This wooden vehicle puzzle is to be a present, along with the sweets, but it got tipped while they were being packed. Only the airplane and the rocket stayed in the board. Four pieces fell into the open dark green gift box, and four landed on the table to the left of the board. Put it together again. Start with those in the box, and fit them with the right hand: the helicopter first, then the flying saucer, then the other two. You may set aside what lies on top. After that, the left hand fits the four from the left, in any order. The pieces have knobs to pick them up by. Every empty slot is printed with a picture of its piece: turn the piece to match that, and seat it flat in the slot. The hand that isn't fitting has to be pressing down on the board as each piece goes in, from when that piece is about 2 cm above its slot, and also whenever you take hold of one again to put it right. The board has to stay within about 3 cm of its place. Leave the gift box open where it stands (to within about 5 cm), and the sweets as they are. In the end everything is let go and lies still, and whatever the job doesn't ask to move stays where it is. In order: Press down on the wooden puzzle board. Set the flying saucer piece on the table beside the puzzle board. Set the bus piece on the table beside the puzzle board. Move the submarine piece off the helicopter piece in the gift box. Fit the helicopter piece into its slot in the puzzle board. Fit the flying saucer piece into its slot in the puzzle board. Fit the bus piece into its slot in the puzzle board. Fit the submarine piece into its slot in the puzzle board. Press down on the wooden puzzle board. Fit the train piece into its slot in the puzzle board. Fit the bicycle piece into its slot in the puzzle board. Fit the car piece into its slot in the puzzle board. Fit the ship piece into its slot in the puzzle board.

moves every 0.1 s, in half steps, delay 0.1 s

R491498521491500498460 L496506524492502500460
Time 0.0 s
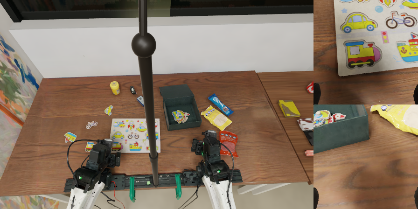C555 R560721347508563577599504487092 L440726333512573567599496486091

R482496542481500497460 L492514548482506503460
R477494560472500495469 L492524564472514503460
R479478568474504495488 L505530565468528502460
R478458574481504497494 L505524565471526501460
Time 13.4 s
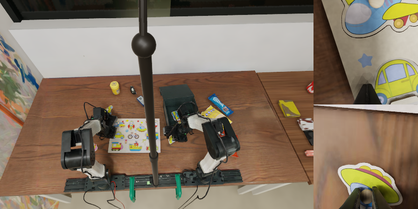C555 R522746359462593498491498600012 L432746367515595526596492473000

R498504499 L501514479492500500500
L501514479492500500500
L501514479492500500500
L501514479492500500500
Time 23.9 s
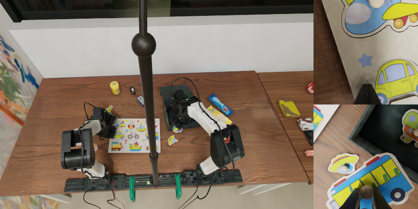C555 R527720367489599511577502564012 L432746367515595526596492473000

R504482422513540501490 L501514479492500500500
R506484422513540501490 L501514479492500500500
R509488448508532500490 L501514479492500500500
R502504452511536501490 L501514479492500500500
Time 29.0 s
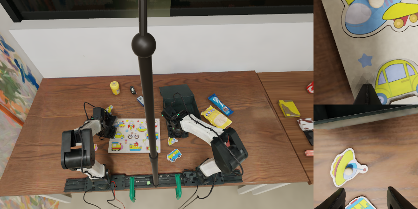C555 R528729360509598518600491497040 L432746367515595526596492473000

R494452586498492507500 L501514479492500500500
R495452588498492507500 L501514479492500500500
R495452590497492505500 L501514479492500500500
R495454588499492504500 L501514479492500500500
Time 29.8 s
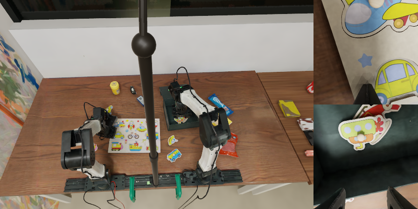C555 R534722384513599506599487498040 L432746367515595526596492473000

R490534542495496503500 L501514479492500500500
R493558527492496500500 L501514479492500500500
R492560525494498502500 L501514479492500500500
R490552517496498501500 L501514479492500500500
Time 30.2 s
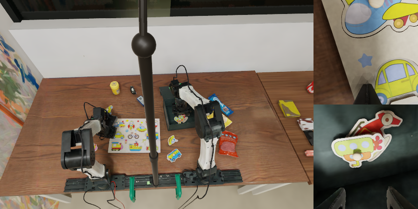C555 R536730389515599500599485499040 L432746367515595526596492473000

R490546509496498501500 L501514479492500500500
R491540506496500501500 L501514479492500500500
R492532508 L501514479492500500500
R490520509 L501514479492500500500
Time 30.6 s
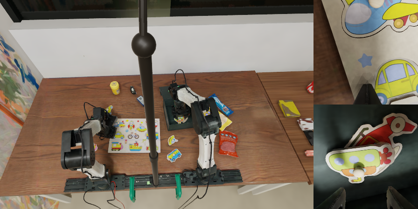C555 R536738390516599497599484499040 L432746367515595526596492473000

R490516509501498504500 L501514479492500500500
R490514511 L501514479492500500500
R490516509501496504500 L501514479492500500500
R490518509501494502500 L501514479492500500500
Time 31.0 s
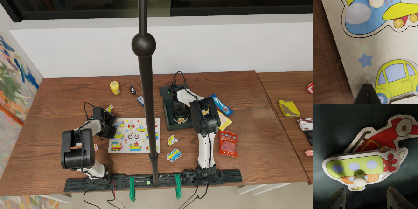C555 R536741390517599497599483499040 L432746367515595526596492473000

R489512507501494502500 L501514479492500500500
R490512509 L501514479492500500500
R490512509 L501514479492500500500
R490508509 L501514479492500500500
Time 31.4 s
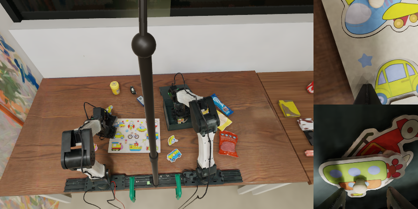C555 R536744390517599496599483501040 L432746367515595526596492473000

R489504507 L501514479492500500500
R490500509 L501514479492500500500
R489500511 L501514479492500500500
R489500511 L501514479492500500500
R489500511 L501514479492500500500
R490500511 L501514479492500500500
R490500511 L501514479492500500500
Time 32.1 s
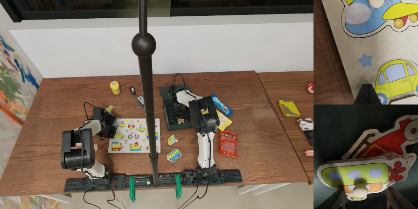C555 R536745390517599496599483501040 L432746367515595526596492473000

R492498510 L501514479492500500500
R492498510 L501514479492500500500
R494498510 L501514479492500500500
R494498508 L501514479492500500500
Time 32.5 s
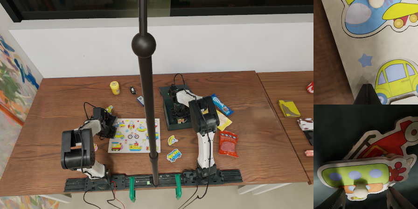C555 R536745390517599496599483502040 L432746367515595526596492473000

R495498505 L501514479492500500500
R495498503 L501514479492500500500
R497500503 L501514479492500500500
L501514479492500500500
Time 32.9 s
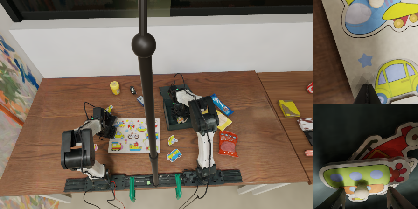C555 R535745391516599497599484502040 L432746367515595526596492473000

L501514479492500500500
L501514479492500500500
R496476509505500503500 L501514479492500500500
R495454520511500503500 L501514479492500500500
R482462519509498502500 L501514479492500500500
R476472511502496501500 L501514479492500500500
R474482503 L501514479492500500500
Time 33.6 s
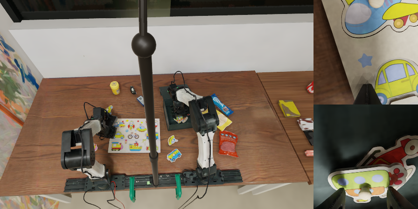C555 R534742394514599501599486501040 L432746367515595526596492473000

R488496493496498499500 L501514479492500500500
R501504487 L501514479492500500500
R511504487495504497500 L501514479492500500500
R515504486495504497500 L501514479492500500500
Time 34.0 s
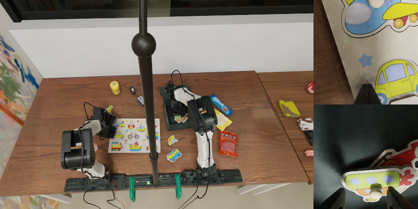C555 R531742395514599500599486504040 L432746367515595526596492473000

R518506483493504498500 L501514479492500500500
R516510481493504498500 L501514479492500500500
R514512482495504497500 L501514479492500500500
R514510482495504497500 L501514479492500500500
R515508479495504497500 L501514479492500500500
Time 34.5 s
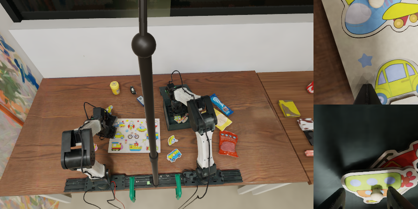C555 R531743395514599500599486503040 L432746367515595526596492473000

R515508479493504498500 L501514479492500500500
R515506479493504498500 L501514479492500500500
R514506482495504497500 L501514479492500500500
R512504484495502497500 L501514479492500500500
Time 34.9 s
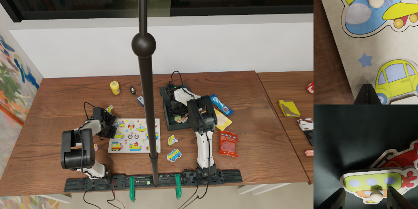C555 R532744394514599499599486503040 L432746367515595526596492473000

R508500490 L501514479492500500500
R505496497 L501514479492500500500
R503496497 L501514479492500500500
R504496499 L501514479492500500500
R504496499 L501514479492500500500
R502496499 L501514479492500500500
R502496499 L501514479492500500500
R502496499 L501514479492500500500
R502496499 L501514479492500500500
R502496499 L501514479492500500500
R502496499 L501514479492500500500
R501496502 L501514479492500500500
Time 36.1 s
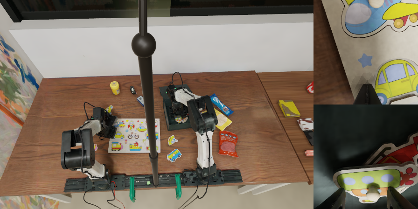C555 R533744392515599497599485503040 L432746367515595526596492473000

R501496502 L501514479492500500500
R501496504 L501514479492500500500
R501496504 L501514479492500500500
R501496502502500499460 L501514479492500500500
R499496502502500499460 L501514479492500500500
R499496502502500499484 L501514479492500500500
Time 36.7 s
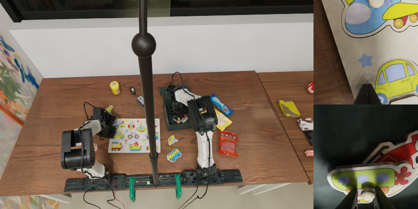C555 R533744392515599497599485502014 L432746367515595526596492473000

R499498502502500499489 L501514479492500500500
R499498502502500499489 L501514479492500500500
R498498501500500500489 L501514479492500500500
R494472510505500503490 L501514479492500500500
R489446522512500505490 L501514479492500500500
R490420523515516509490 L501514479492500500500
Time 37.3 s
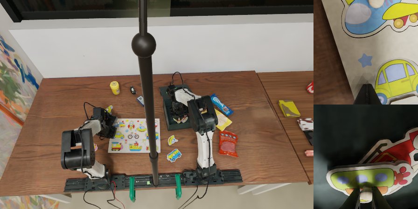C555 R533743392516599497599485503012 L432746367515595526596492473000

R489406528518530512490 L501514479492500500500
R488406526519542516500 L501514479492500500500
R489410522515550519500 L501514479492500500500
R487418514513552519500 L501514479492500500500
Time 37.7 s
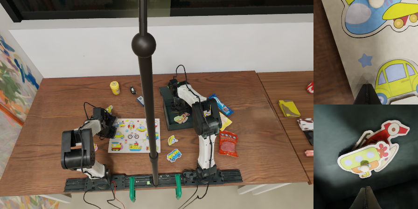C555 R534730392513599500598487489000 L432746367515595526596492473000

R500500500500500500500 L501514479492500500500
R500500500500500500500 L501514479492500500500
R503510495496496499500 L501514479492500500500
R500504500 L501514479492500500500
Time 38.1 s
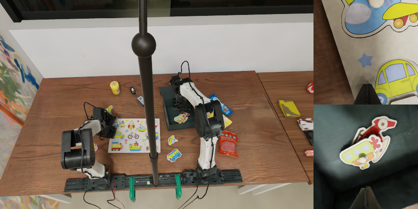C555 R535724392512599501597489479000 L432746367515595526596492473000

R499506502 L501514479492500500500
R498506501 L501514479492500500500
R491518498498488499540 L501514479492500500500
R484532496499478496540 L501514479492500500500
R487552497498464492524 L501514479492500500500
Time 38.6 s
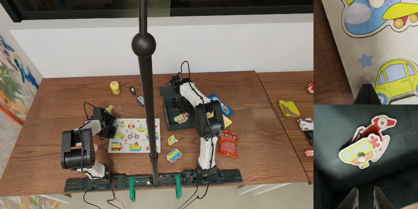C555 R535725392512599501597489480027 L432746367515595526596492473000

R487564497499454490500 L501514479492500500500
R491568496497454488500 L501514479492500500500
R494566493495460489500 L501514479492500500500
R495560495495466489500 L501514479492500500500
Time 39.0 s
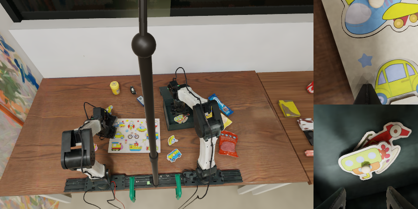C555 R533733392514599506599486497039 L432746367515595526596492473000

R497556495493472489500 L501514479492500500500
R496548493492478492500 L501514479492500500500
R496546493492486494500 L501514479492500500500
R494544493493490496500 L501514479492500500500
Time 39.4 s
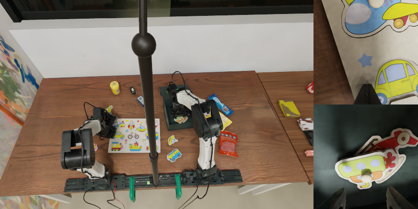C555 R534737392516598508598483507039 L432746367515595526596492473000

R494546493493492496500 L501514479492500500500
R494544493493492496500 L501514479492500500500
R498540494493494496500 L501514479492500500500
R503538495493498496500 L501514479492500500500
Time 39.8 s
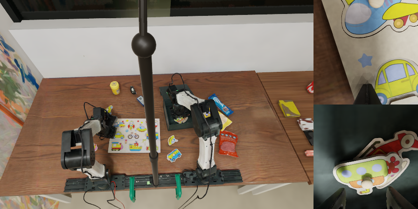C555 R534740392516598509598483509039 L432746367515595526596492473000

R505536497493498496500 L501514479492500500500
R505534497493498498500 L501514479492500500500
R503532497493498498500 L501514479492500500500
R501530496493498498500 L501514481492500500500
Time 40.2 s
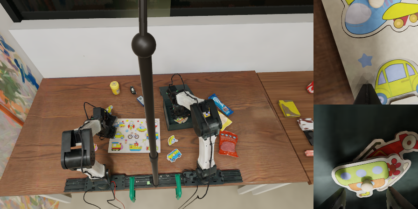C555 R534741392517598508598482509039 L432746367515595526596492473000

R501530496493498498500 L501514479492500500500
R501530496493498498500 L501514479492500500500
R501530496493498498500 L501514479492500500500
R503524495493498498500 L501514479492500500500
R501512498 L501514479492500500500
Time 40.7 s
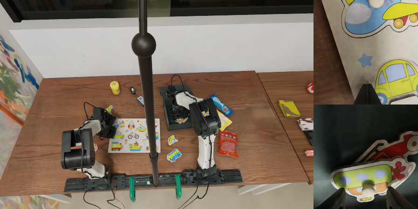C555 R534743392518598506598482509039 L432746367515595526596492473000

L501514479492500500500
L501514479492500500500
L501514479492500500500
L501514479492500500500
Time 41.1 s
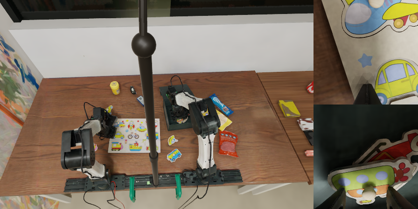C555 R534744391518598505598482510039 L432746367515595526596492473000

L501514479492500500500
L501514479492500500500
L501514479492500500500
R499500502500500500461 L501514479492500500500
R499498502500500500461 L501514479492500500500
R499498502500500500485 L501514479492500500500
R499498502501500502489 L501514479492500500500
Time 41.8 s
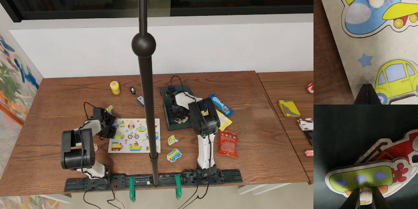C555 R534744391518598505598481510012 L432746367515595526596492473000

R499500502501500502489 L501514479492500500500
R498500501500500500489 L501514479492500500500
L501514479492500500500
L501514479492500500500
L501514479492500500500
L501514481492500500500
L501514479492500500500
L501514479492500500500
L501514479492500500500
L501514479492500500500
L501514479492500500500
L501514479492500500500
L501514479492500500500
L501514479492500500500
L501514479492500500500
R497474511505500503490 L501514479492500500500
R493448520512500505490 L501514481492500500500
R493424519509486504490 L501514479492500500500
R495408512505472503490 L501514479492500500500
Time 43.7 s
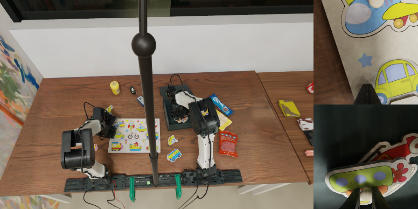C555 R534743392518598506598481511012 L432746367515595526596492473000

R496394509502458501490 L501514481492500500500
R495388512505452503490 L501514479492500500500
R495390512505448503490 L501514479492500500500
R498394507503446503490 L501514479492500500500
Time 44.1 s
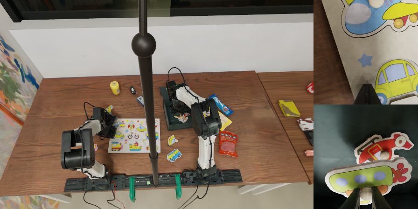C555 R534731393519598504594481528012 L432746367515595526596492473000

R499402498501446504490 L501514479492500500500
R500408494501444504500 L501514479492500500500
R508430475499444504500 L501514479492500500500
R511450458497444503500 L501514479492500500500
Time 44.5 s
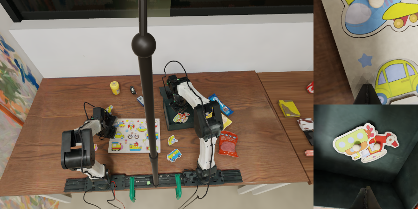C555 R534721392518598505583482552000 L432746367515595526596492473000

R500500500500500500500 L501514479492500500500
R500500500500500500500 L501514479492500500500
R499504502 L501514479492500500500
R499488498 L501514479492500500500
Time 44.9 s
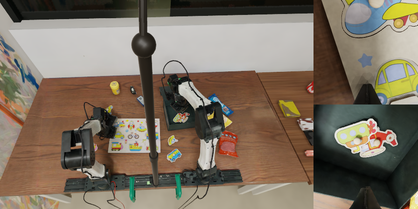C555 R535719391518598504578483560000 L432746367515595526596492473000

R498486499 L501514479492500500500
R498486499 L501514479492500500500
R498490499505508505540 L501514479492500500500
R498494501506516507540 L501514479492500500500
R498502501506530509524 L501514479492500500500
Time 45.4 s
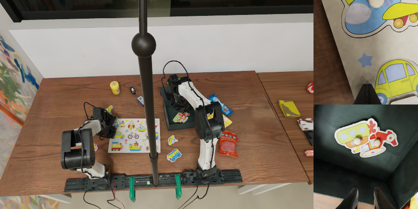C555 R535719391518598504579483559027 L432746367515595526596492473000

R498508499507542511500 L501514479492500500500
R499514498507550513500 L501514479492500500500
R498520494504554514500 L501514479492500500500
R501526489501556512500 L501514479492500500500
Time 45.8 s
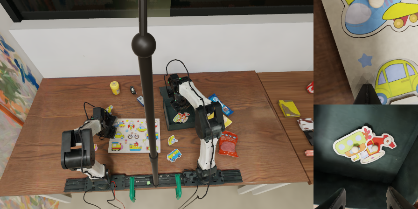C555 R534720393516599507589483543039 L432746367515595526596492473000

R499528488499556513500 L501514481492500500500
R500534485497558511500 L501514479492500500500
R500536485495558512500 L501514479492500500500
R501538487495558512500 L501514479492500500500
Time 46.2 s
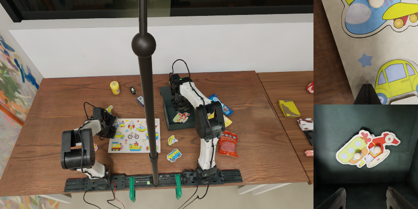C555 R534722394512599507597487518039 L432746367515595526596492473000

R499536488495558512500 L501514479492500500500
R499536488495558512500 L501514479492500500500
R498536486494558510500 L501514479492500500500
R500536485494558510500 L501514479492500500500
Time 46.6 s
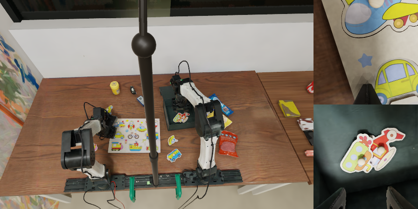C555 R534726395509600505599492491039 L432746367515595526596492473000

R500534485494556510500 L501514479492500500500
R502534485492558510500 L501514479492500500500
R500534485492558510500 L501514479492500500500
R501536487490558509500 L501514479492500500500
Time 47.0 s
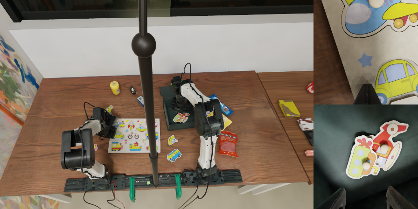C555 R533729395505600503594497465039 L432746367515595526596492473000

R500536485490556509500 L501514479492500500500
R501536487490556509500 L501514479492500500500
R499534488492558508500 L501514479492500500500
R500538485489554507500 L501514479492500500500
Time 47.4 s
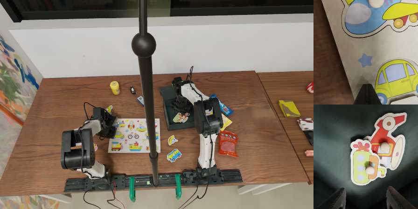C555 R533733396501600500581499442039 L432746367515595526596492473000

R500542484489548507500 L501514479492500500500
R502542483489542505500 L501514479492500500500
R504532482491530505500 L501514479492500500500
R504528482492518502500 L501514479492500500500
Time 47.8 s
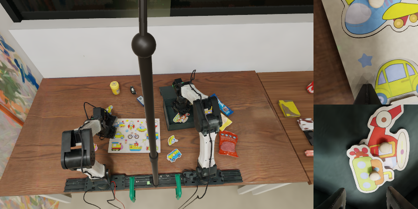C555 R532737396498600498567500426039 L432746367515595526596492473000

R504528482494510502500 L501514479492500500500
R504532482494506502500 L501514479492500500500
R505528480492504500500 L501514479492500500500
R505526480492504500500 L501514479492500500500
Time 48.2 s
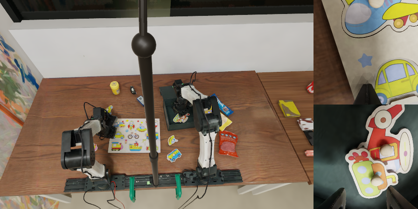C555 R532739396498600499563501423039 L432746367515595526596492473000

R505526480494504500500 L501514479492500500500
R504522482494504500500 L501514479492500500500
R505518480492504500500 L501514481492500500500
R504516482494502500500 L501514479492500500500
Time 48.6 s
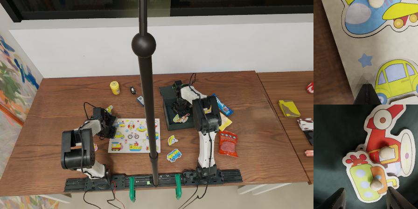C555 R532741396498600498563500422039 L432746367515595526596492473000

R504514482494502500500 L501514479492500500500
R504514482494502500500 L501514479492500500500
R504512482494502502500 L501514479492500500500
R504512484 L501514479492500500500
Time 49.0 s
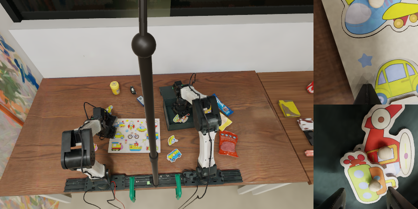C555 R533742395498600497563499422039 L432746367515595526596492473000

R502506491 L501514479492500500500
L501514479492500500500
L501514479492500500500
L501514479492500500500
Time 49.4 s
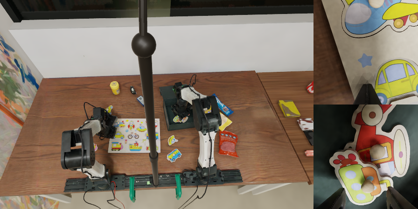C555 R533743394497600495562498422039 L432746367515595526596492473000

L501514481492500500500
L501514479492500500500
R502504501 L501514479492500500500
R502510501 L501514479492500500500
R504512499 L501514479492500500500
R503508497 L501514479492500500500
R501506498 L501514479492500500500
